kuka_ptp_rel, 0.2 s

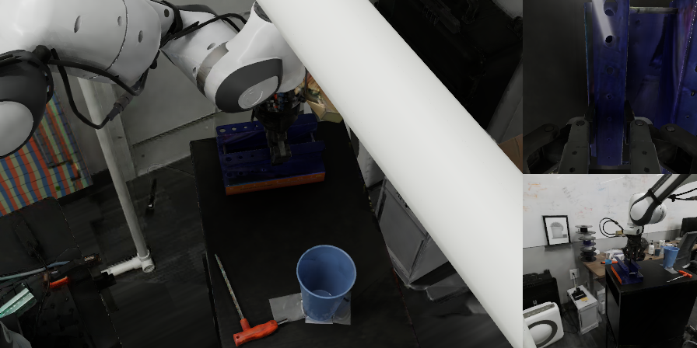R joints 11 19 0 -117 0 136 -153, 586 110 77, 1 0 -100, 28 96 0, 27. Camera 244 -507 1035, 26 51 -82, 89 -45 0

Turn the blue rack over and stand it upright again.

PTP_REL {A1 -0.08, A2 -0.33, A3 0.11, A4 -0.14, A5 -0.06, A6 -0.27, A7 -0.04}
GRIP(46.2)
